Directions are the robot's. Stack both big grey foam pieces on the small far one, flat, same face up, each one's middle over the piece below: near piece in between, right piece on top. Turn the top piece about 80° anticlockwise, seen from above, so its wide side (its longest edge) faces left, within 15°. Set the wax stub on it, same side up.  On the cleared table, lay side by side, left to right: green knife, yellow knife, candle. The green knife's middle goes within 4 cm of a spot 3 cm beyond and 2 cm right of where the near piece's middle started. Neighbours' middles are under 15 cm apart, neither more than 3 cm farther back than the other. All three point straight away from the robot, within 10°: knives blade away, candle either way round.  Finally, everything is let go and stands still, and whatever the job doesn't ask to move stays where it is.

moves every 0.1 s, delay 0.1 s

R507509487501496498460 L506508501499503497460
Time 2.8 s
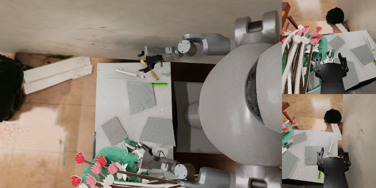C582 R501770332419558492490500599070e634720337 L497776218423561518520496598070e624721191

R513517475503491496460 L512515503498507494460
R523528460504486492460 L520523504496510491460
R527532451505483491461 L524528505496512490463
R530534447505482491473 L526530506496513489474
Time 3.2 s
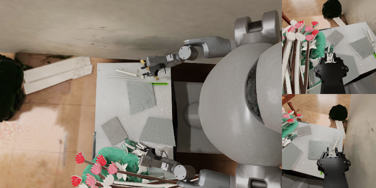C582 R507777320425564483475496597019e634720340 L503783219432569524530496595018e623720186

R529533447506482491489 L527529505495513489491
R528531447506482491500 L526528505495513489500
R527530447505482491500 L526529504495513489500
R526531448505482492500 L524529504495514489500
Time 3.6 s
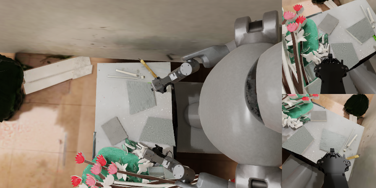C582 R519791298440575472451494587000e630721344 L514795222449581530546496589000e619718178

R525532449505482492500 L523529504495514489500
R525535450505482491500 L520530503495513489500
R523537451505482492500 L518532503496513489500
R515533466504486494500 L510526502496510492500
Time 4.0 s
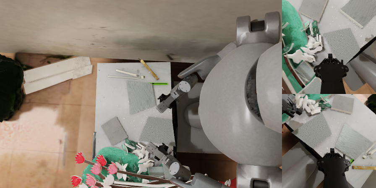C582 R532808274462585464427496568000e620726343 L525810225472590533563491577000e610719172

R508528480503490496500 L503520499497507494500
R501516492502495498500 L500510500499504497500
R499504497 L498503498
hold
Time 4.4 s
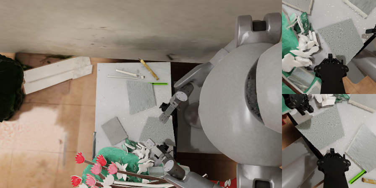C582 R534815269468587463421497561000e613729340 L526814225479592533568490573000e604720171

hold
hold
R499508499501499501500 L501510498498499500500
R498517497501497502500 L501519496496498500500
R498514495 L501514503
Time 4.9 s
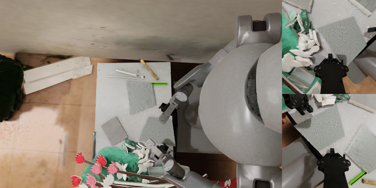C582 R534817269468587463420496560000e613730340 L526817223479593530567492574000e603721172

R498508495 L501507507
R497503491 L501503511
R497501488 L502501513
R497497491 L502497511
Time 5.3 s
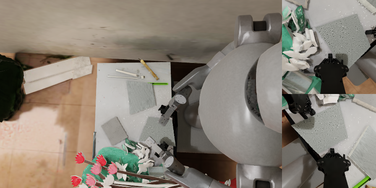C582 R533820266468587463420496559000e611731338 L526820225478594528566493574000e603722174

R498494493 L503494509
R499482493 L503483509
R499471493 L502473508
R501479493 L502481509
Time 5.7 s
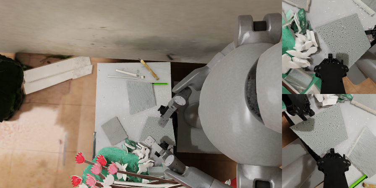C582 R532817266468588465420495560000e610731337 L526816226478594526566494575000e604722174

R502492493 L503493509
R503497493 L504498509
R502497493 L504498509
R502497493 L504498509
R502497493 L504498509
R502497493 L503498509
R502497493 L503498509
R502497493 L503498509
R502497493 L503498509
R502497493 L503498509
R502497493 L503498509
R502497493 L503498509
R492489494498500500500 L496489509503499499500
R482480495 L488481510503498499500
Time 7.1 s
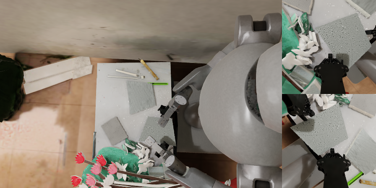C582 R532813266468588465420495560000e610731338 L526813226478594526566494575000e604722174

R459481497498502501500 L470483512503496500500
R443488499499503502500 L458489513503494500500
R435492500499504502500 L452493514503493501500
R436494500498503501500 L452495514503494501500
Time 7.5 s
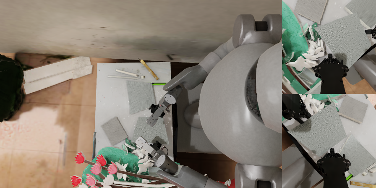C582 R513809268466588466423494563000e598733335 L511809227476594524559494581000e595726178

R437495499498503501500 L452496515502494501500
R436495499499503501500 L452496515502494500500
R437495498499503501500 L452496515502494500500
R436494498498503501500 L451496515503493501500
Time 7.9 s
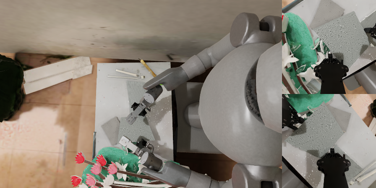C582 R491809269465588468425494566000e581732330 L495809228475594522552494585000e583730186

R438496498498503500500 L451498515503493501500
R437498497498503500500e441476483 L451499515502494501500
R449503496499502501500e448474483 L458503514502495501500
R459507498500501501500 L467507515503496501500
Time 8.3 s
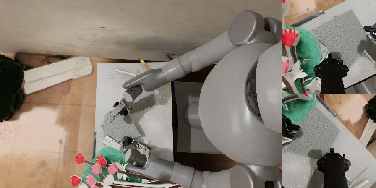C582 R464810271462587469429494570000e559725322 L474810231472594520542494590000e568731196

R481510495 L483510510
R493508494 L493508509
R498506500 L501506501
R497503508 L503502494
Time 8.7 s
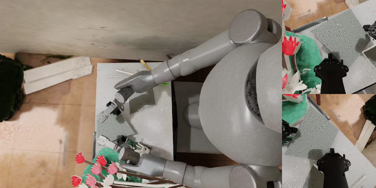C582 R459814271463587469429495570000e549719318 L470815232471594520540493591000e562730199

R497501507 L503500494
R498501506 L502500497
hold
hold
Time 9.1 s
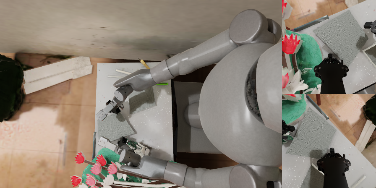C582 R458815273463587468429495570000e549718319 L471815230471593521541492591000e563730198

hold
R499492502 L501493499
R499485504 L501485497
R513481507500502500500 L502480505499503501500
R527481509500503500500 L503479516499505502500
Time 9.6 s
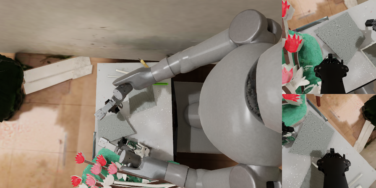C582 R458809274462587468430495571000e552721322 L472811230471593521541492591000e564730196

R546489512499508499500 L505484533499517504500
R557494516498514498500e564526522 L507490542499527506500
R564501517497517498500e570522514 L506494543498531507500
R563504518498516498500 L506497543497531507500
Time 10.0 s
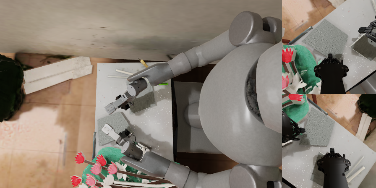C582 R477803281457587475444497583000e576731330 L475805247473591530570497572000e561728193

R565508516497516497500 L506501543497530507500
R564508516497517497500 L506503543498530507500
R565511515496517496500 L506506544498530507500
R565512514496517496500 L505507545498531507500
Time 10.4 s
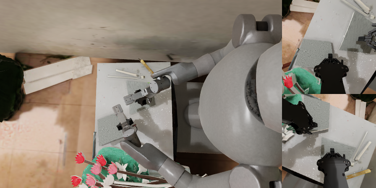C582 R498805288454587481463500593000e601733328 L478806264478590537592506539000e553724194

R563516515497517497500 L506511545498531507500
R562519514497517497500e554480495 L505514543498530507500
R548522511498514497500e534485501 L504517530498523505500
R533523508499509497500 L501517518499517504500
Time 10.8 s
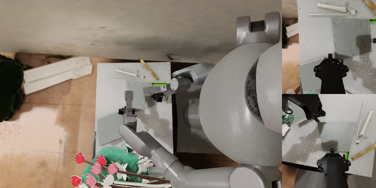C582 R520811294452587489487505599000e622728324 L481811281487589543599516497000e544721203

R516514503499504498500 L500510507499509502500
R507505501 L499502502
hold
hold
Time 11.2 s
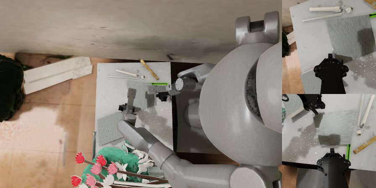C582 R526815296453588491493506600000e626726323 L481815284490589544597518486000e541719209

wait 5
R500501497502502499500 L500501500
R500502493503503499500 L499501500500501501500
R500502492e494503502 L499501500
R499502496501500499500e493504511 L498501500500502501500
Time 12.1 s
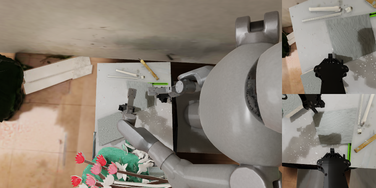C582 R527816293455589494496505600000e626726321 L481815284489589543597519484000e541719210

R498508501 L499508500
R498514500 L499514500
R496512500 L503512500
R494507500e489505511 L505507501
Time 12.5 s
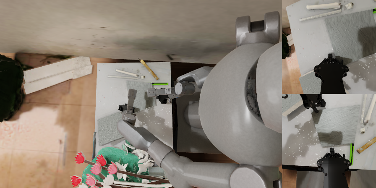C582 R527819294455589495496503600000e623727324 L480818284490589544597520483000e541719212

R489502499e486506512 L509504502
R486501500 L512502503
R489497499 L509498500
R491494499 L508497499
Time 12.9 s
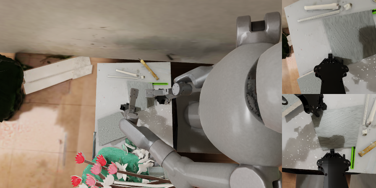C582 R525821293456590495496504600000e620729326 L483819285489589544596520483000e542720211

R500500500500500500500 L500500500
R500500500500500500500 L500500500
L502499502
hold
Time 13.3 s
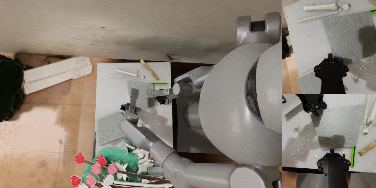C582 R525821293457590495495503600000e620729326 L483818285489589544596520483000e543720210

R498499501
R498499501
R498495500 L500496499
R498490501 L500491499
R499486500 L501487500
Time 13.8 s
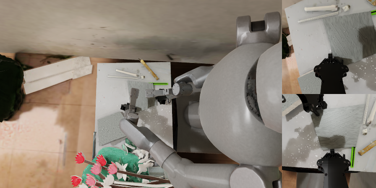C582 R525819293457590495495503600000e620729327 L483817285489589543597520483000e542720209

R499485501e502499509 L501485500
R501484502500500502500e504498514 L494489498
R503484504500500504500 L487493496500499500500
R504492502 L489496497
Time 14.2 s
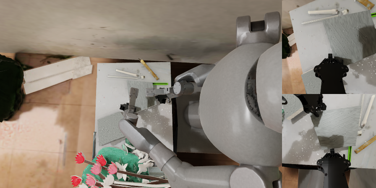C582 R525813294455589495496503600000e622728329 L482813284490590543597519483000e542720206

R504499501 L496497501
hold
hold
R502501500
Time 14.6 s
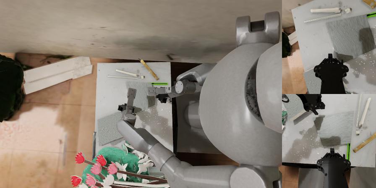C582 R526812294454589495496504600000e624727330 L480812284489590543597520484000e541719207

R502501500
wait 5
R502505504502503499500 L501503501
R504509508503506499500 L502506501
R503510505502505500500 L502509500
R502509502501503500500 L503510500
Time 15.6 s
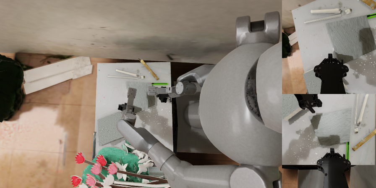C582 R527814296454589499501501600000e624727328 L480813284489589544597520484000e541719208

R501512501e493503507 L503514500
R499515501e489504511 L502518499
R495511501 L504514499
R492506499 L506509500
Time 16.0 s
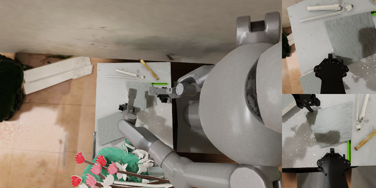C582 R528820296455589501503501600000e622728329 L481818285489589544597520484000e542720211

R488502498 L510505501
R486500496 L513503501
R489496497e489504505 L510500499
R492493498e492502508 L507498498
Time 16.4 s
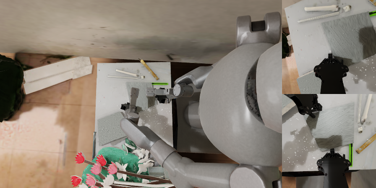C582 R525821295456590501503501600000e619729329 L483818285488589543597521484000e543721209

R492481500 L507488500
R491470499 L506478500
R492479499 L506486500
R492490499 L507498500
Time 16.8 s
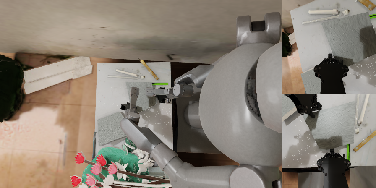C582 R525815295456590501502500600000e619729331 L483812285487589543597521485000e544721206

R493495500 L508503500
R493495500 L508503501
R493495500 L508504501
R493496500 L508504501
R493496500 L508503501
R493496500 L508503501
R493496500 L508503501
R493496500 L508504501
R493496500 L508504501
R493496500 L508503501
R493496500 L508503501
R488487497499496502500 L504495491500495498500
R482479494499492502500 L501487482500490498500
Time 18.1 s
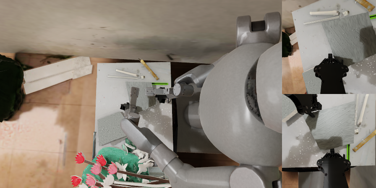C582 R524814295456590500501500600000e618729332 L483811284487589543597521486000e544721203

R469481489500484502500 L494490464501482499500
R460488485500477502500 L490496452501475499500
R452492486500474502500 L491503446500472498500
R450494487501474502500 L493504450500472498500
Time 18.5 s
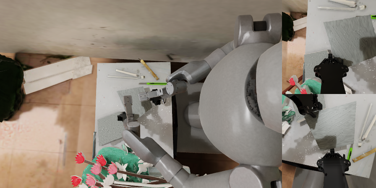C582 R512809288459590484470503595000e603731340 L476806266472589536595521522000e552723193

R446495486501475503500 L495504454501472498500
R445495484501475503500 L496504457501472499500
R442494483501474503500 L496504460501472499500
R440493481501474503500 L497504464501472498500
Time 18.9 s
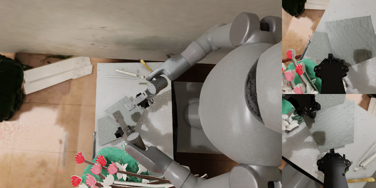C582 R494810280467589469436503577000e575727346 L471806245459589520577522559000e562727191

R438494480501475503500 L496504470502472498500
R438494476501475502500 L495505472502472499500
R447497478501479502500 L497508481502477499500
R456499481501484503500 L499511488502482498500
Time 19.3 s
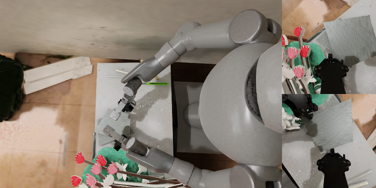C582 R475810273478589461415502553000e551718340 L467807231454589505551522583000e568731197

R478505488500492501500 L502513499502491498500
R492507493 L503514505
R501506502 L502510500
R501501508 L501505491
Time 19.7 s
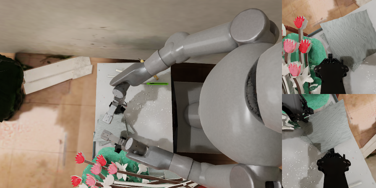C582 R467813271480589459411500545000e541712328 L467811228455589500541521589000e568732202

R501501507 L501502492
R502502504 L501501493
R502502501
R501502501 L501501498
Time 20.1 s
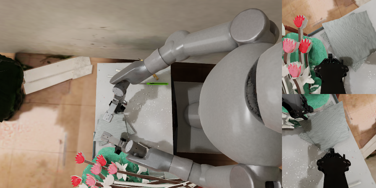C582 R467813272480589458410500544000e541712329 L467812227455589501542520589000e569732201

R501502501 L501501498
L501501498
hold
hold
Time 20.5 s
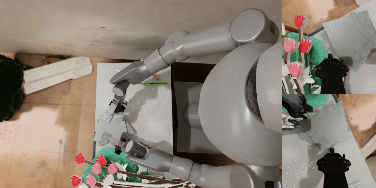C582 R467813272480589459410501544000e541712330 L467812226455589501542520589000e569732200

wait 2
R501493503 L500493498
R501485505 L500485496
R505481511500502500540 L500483497
R510480516500504500540 L500485498501501501500
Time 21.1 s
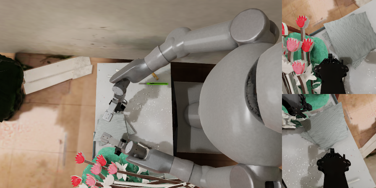C582 R467809273480589459411501545004e543713335 L467808225456590501542520589000e569732199

R518486527501517497533 L503484499503505501500
R524490535502529494514 L505481497504507501500
R530496537501533492500 L508482494505508501500
R530498536500533492500 L510483494505508501500
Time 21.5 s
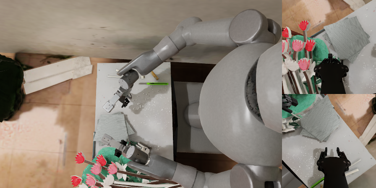C582 R474803286474591469428503570041e554718347 L469801225455589510548515586000e572731192

R531501535500533492500 L512485492504508501500
R531503534501534492500 L513485493505509501500
R532504532500534492500 L514486491505509501500
R532505531499534492500 L514486490504508501500
